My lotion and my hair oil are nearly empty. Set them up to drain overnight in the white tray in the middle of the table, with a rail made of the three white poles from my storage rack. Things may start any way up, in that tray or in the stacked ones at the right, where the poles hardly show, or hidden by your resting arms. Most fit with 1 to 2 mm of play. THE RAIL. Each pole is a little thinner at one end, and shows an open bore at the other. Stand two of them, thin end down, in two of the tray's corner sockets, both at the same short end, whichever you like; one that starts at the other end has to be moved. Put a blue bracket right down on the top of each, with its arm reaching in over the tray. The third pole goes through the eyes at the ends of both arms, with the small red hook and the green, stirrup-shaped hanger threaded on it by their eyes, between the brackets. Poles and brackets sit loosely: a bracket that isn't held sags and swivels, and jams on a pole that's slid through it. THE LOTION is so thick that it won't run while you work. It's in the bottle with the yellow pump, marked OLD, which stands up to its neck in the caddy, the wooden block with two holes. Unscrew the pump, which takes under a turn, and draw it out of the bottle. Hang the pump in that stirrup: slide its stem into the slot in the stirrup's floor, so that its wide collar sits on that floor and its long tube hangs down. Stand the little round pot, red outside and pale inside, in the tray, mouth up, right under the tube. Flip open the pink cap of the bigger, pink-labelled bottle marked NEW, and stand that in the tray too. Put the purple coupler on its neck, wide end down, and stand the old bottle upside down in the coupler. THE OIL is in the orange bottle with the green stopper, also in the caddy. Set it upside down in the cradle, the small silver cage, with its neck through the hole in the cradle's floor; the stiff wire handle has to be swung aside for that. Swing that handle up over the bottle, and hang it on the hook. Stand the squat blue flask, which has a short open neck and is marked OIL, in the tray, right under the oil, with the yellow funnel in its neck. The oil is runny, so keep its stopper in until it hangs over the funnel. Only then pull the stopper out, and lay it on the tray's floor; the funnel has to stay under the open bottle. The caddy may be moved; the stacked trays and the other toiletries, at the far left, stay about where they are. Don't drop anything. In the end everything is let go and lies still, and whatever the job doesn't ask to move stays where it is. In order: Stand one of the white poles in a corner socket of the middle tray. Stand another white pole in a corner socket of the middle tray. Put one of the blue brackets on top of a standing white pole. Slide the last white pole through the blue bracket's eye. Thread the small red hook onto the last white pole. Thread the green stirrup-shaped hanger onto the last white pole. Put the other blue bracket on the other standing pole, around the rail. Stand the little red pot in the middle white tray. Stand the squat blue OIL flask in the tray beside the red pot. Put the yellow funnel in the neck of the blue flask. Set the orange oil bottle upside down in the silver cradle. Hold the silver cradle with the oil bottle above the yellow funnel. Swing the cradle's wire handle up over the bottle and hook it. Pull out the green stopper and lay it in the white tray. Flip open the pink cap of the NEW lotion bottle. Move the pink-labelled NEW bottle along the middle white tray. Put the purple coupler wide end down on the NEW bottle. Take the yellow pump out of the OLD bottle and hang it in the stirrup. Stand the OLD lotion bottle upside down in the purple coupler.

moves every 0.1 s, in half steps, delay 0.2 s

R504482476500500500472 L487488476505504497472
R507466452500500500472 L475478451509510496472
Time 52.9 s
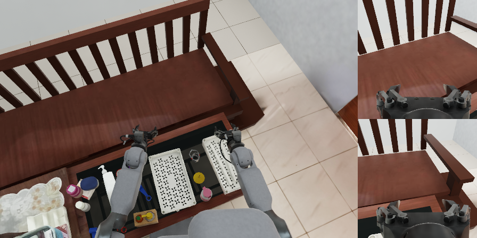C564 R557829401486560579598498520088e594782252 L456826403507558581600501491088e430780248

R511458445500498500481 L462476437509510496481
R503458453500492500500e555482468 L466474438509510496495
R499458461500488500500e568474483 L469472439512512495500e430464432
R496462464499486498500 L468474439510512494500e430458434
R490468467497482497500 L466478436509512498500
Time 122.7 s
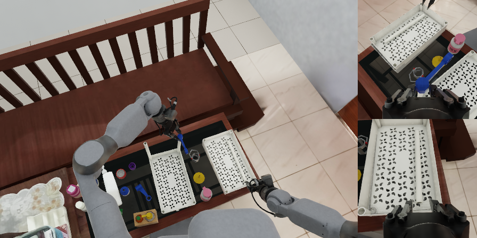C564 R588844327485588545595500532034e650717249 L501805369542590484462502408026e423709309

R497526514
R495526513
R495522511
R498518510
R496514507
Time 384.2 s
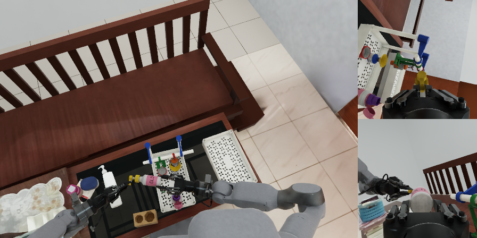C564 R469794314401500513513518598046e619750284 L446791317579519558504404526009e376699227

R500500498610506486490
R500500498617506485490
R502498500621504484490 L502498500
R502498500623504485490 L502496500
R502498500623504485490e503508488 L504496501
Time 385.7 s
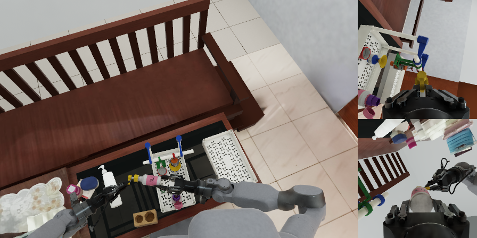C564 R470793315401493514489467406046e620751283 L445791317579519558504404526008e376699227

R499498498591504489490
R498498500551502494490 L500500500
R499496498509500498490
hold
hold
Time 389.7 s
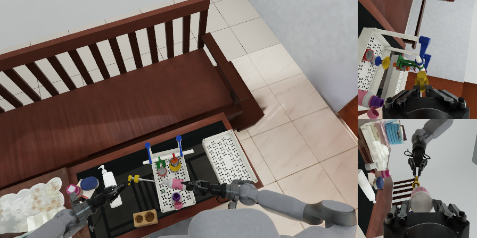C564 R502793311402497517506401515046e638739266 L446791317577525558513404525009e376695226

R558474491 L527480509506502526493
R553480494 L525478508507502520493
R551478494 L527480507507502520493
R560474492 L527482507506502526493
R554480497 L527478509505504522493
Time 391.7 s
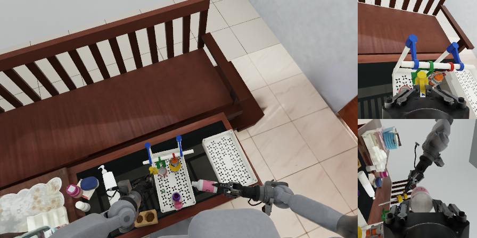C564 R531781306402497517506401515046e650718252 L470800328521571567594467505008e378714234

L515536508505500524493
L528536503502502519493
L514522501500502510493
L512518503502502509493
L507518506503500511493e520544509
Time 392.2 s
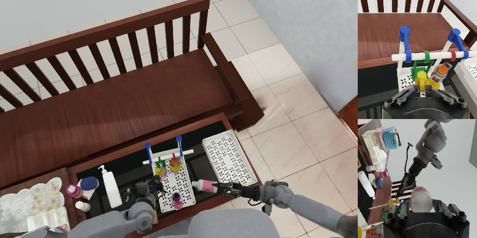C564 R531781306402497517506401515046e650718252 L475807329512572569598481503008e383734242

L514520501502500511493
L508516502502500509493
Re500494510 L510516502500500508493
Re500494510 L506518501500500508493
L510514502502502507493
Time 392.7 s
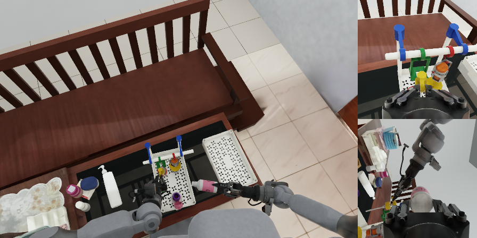C564 R531781306401497517506401514046e650718252 L477811330505571570600491503008e388743245

L504512501501500506493
L504508501
hold
hold
hold
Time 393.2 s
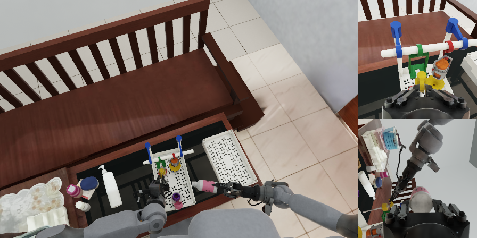C564 R531781306401497517506401515046e650717253 L478813330503571571600494503008e390747247

hold
L498496516501500506493
L496494532502498511493
L498492541502498507493
L495496538
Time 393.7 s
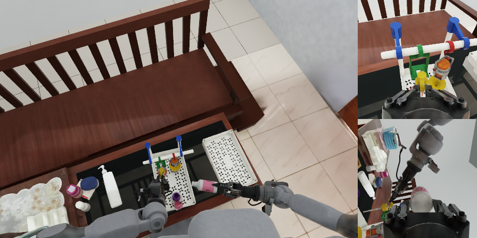C564 R531781306401497517506401515046e650717253 L478813332500571571600497503008e391748248

L490496535
L491498529
L492498523e504506499
L496502516e505510495
L498508510
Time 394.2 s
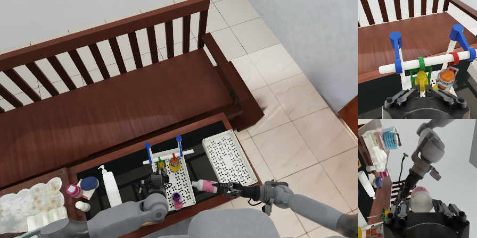C564 R531781306401497517506401515046e650717253 L476813340498570571600499503009e393749251

L498508508
L497510503
L500514500498498500493
L500516498
L500508498
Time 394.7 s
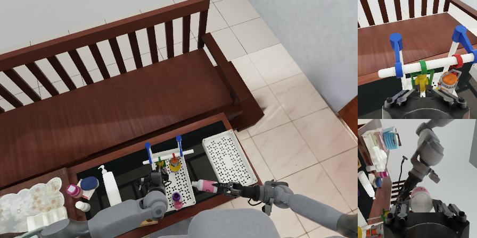C564 R531781306401497517506401515046e650717253 L476815342498571571600499504009e394750251

L499504498
L499504496
L499504496
L501504496
L501504496
L500504498
L499504498
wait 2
L500502498498500501518
L500502498498500501518
L501498504502500500514
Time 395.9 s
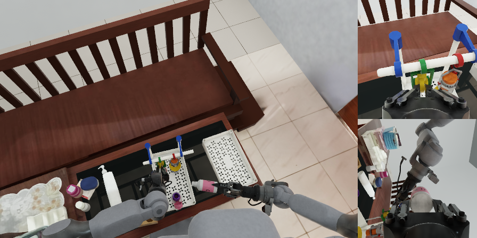C564 R531781306401497517506401515046e650717253 L476816342498571570600499504010e394751251

L501494504
hold
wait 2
L501482486
L501466469
L503454455
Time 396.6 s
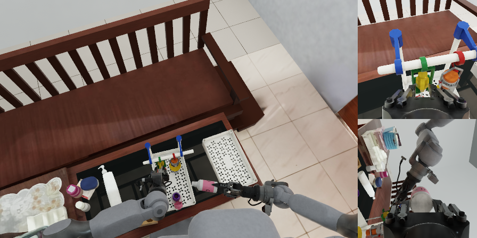C564 R531781306401497517506401515046e650717253 L476815341497571570600500505025e394751251

L504450450
L505466464
R488510499499500487490 L490502465500516498500
R476518498498498473490 L472532456502530499500
R480506497499498479490 L462534460501520502500e454426444
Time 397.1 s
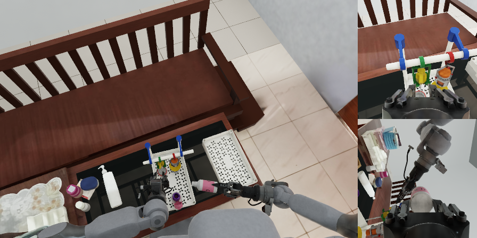C564 R530783307402501517501401515046e650716253 L477807331502570571600498499025e389744246

R480504499498500481490 L467534457501520502500e466430453
R476518498496500472490 L470536456502528500500
R478504497498498481490 L460538461499520504500
R478504497498498481490 L462536462501520502500
R476518498497500470490 L466540455504530501500
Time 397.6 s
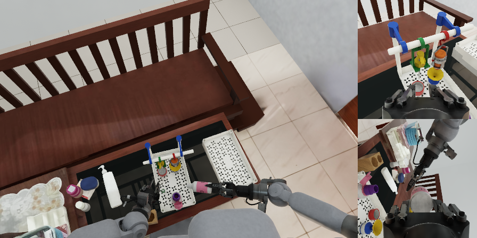C564 R525786306404522516481403518046e651712252 L470815321518568571597498477025e379724234

R478504497499498479490 L460540460501520504500
R477502494498498481490 L460538461501520504500
R478518499496500472490 L468538455502530500500
R474504496498498481490 L458538463501520504500
R474504496498496481490 L459538465501520502500
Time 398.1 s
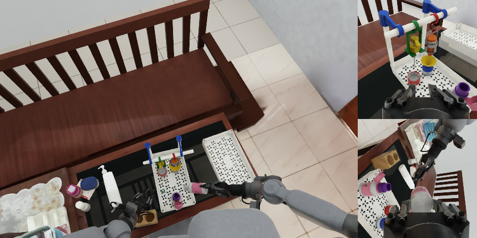C564 R521792306411543515460411521046e651712252 L466821312535565567590498456025e377712230

R476516498496498472490 L468540455502530499500
R476504498498498481490 L457538465501520504500
R474506496499498479490 L473520485501506504500
R474520498497498468490 L495504497
R462512495496496466490 L497502497
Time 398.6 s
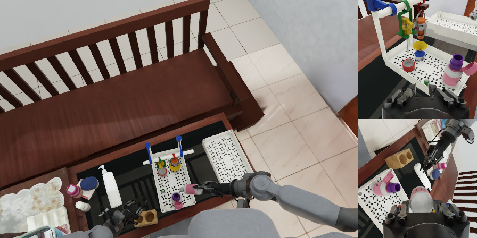C564 R515795306422561513442422523046e648716260 L459829303546564561580500439025e376706229

R464514497496498466490
R464514497498498467490
R466518496498496467490
R467518498496496466490
R469522501496500466490
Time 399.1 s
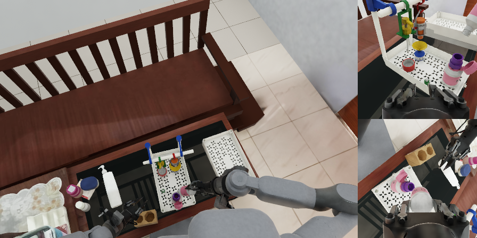C564 R508801305446584509420445525046e636724281 L459829302547564561579500439025e376706229

R468522503496500466490
R471522499496498466490
R482512506499498479490
R486512505498500483490e437476547
R489516503497502477490e423466553
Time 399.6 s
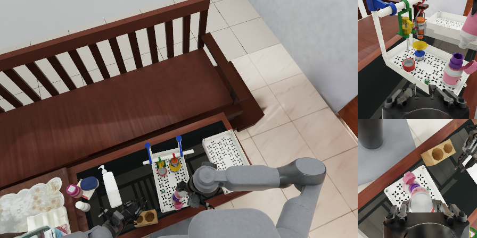C564 R499806305473596505407473525046e609728306 L459829302547564561579500439025e376706229

R483512504499498477490
R492510506499500487490
R495508505498502489490e461466524
R496510501499500485490e450454529
R490506508501498486490
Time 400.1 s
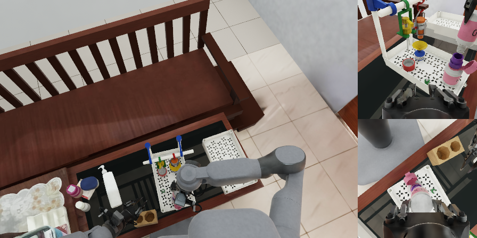C564 R497809304487599503404487526046e595724315 L459829302547564561579500439025e376706229

R493510504499500485490
R491510504497502487490e446468520
R493506502498500491490e457458516
R501502513
R503502505
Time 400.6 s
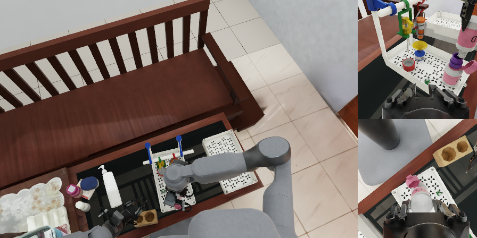C564 R494811304499600501403499526046e582716320 L459829302547564561579500439025e376706229

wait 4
R498502500
R496504501
R498506501e488482505
R500508500e488478505
R503512503
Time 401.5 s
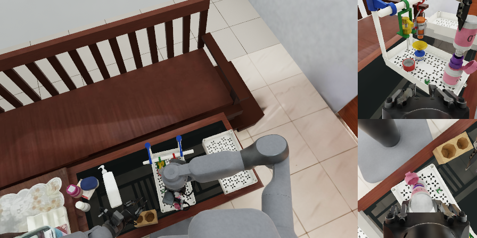C564 R494812305500600501403500526046e580714321 L459829302547564561579500439025e376706229

R502516500
R500518500
R498518500
R500514500e491496502
R500514500e491496502
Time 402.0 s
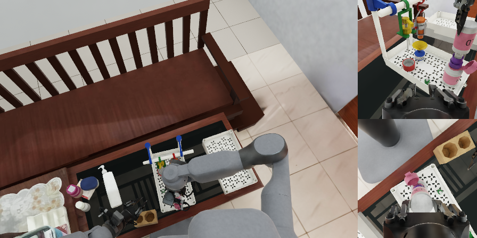C564 R494815305500600502403500526046e579712322 L459829302547564561579500439025e376706229

R500512502
R500512500
R500508498
hold
hold
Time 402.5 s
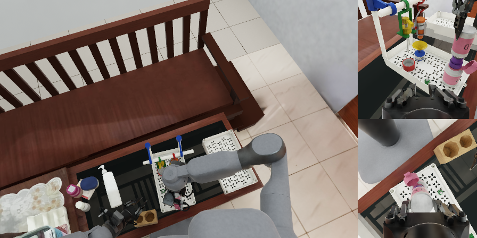C564 R494818305500600502403500526046e578712322 L459829302547564561579500439025e376706229

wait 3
R500502498502500499518
R500502498502500499518
R500502498500500500515
R500500500500500500505
hold
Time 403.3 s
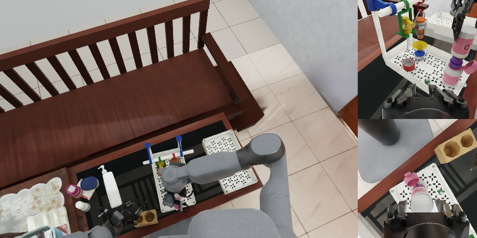C564 R494818305500600502403500526061e577712322 L459829302547564561579500439025e376706229

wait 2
R500482502
R500464502
R498444501
R501436502
R524456512 L480482491
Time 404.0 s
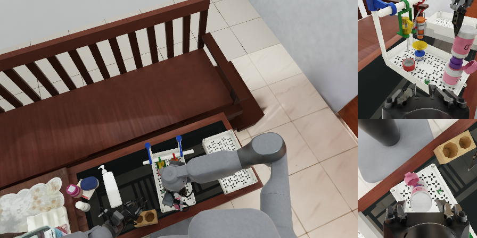C564 R494813305501600502403500526062e578710322 L459829302547564561579500439025e376705228

R546480521e549460493 L457462483
R560490525e554460490 L448454477
R537492517 L471470485
R541492516 L492490492
R555490519 L505498497
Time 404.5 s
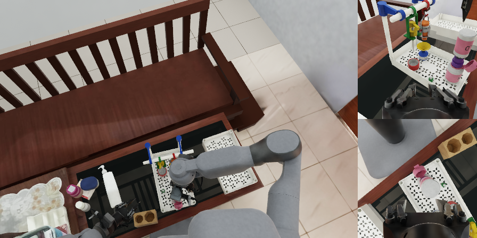C564 R503805309501600503403500526062e588701320 L449822299546564561579501439025e376695227

R559490527 L504498499
R558490524e550462479 L504498499
R561490527e553460476 L504498499
R559490527 L504498501
R558490524
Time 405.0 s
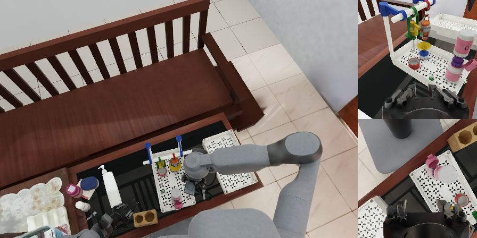C564 R516803314500600502403500525062e600696316 L450822299546564561579501439025e376694227

R558490524
R556490524
R532494514
R526494512
R528494513e518480484
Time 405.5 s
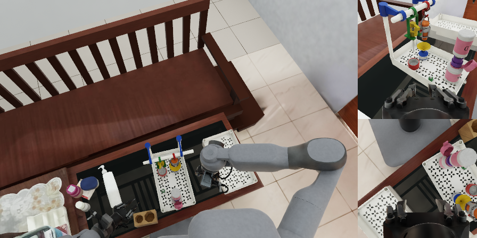C564 R530801320501600502403500526062e613691309 L450822299547564561579500439025e376694227

R530496513e518478484
R522496510
R519496507
R515496508
R515498508
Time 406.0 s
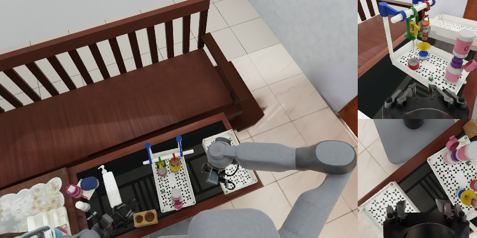C564 R536800323501600502403500526062e617688306 L450822299547564561579500439025e376694227

R515498508
R515498508
R513498507
R507498504
R503498503e498490500
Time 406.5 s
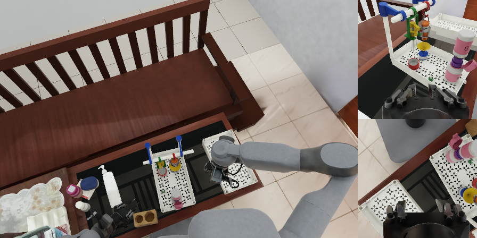C564 R539799324501600502403500525062e619688304 L450822299547564561579500439025e376694227

hold
hold
hold
hold
hold
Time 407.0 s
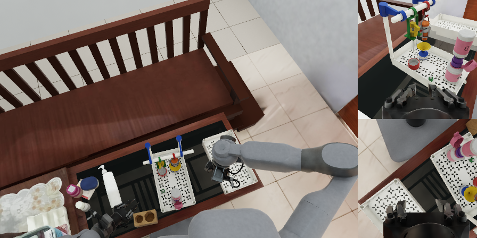C564 R540799324501600503403500526062e619687304 L450822299547564561579500439025e376694227

hold
hold
hold
hold
hold
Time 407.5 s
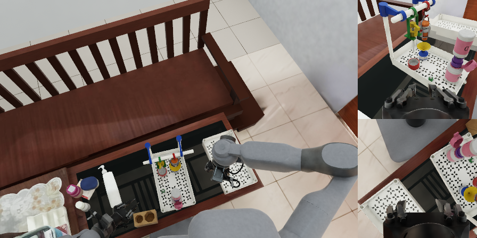C564 R540799324501600502403500526062e619687304 L450822299547564561579500439025e376694227

hold
hold
hold
hold
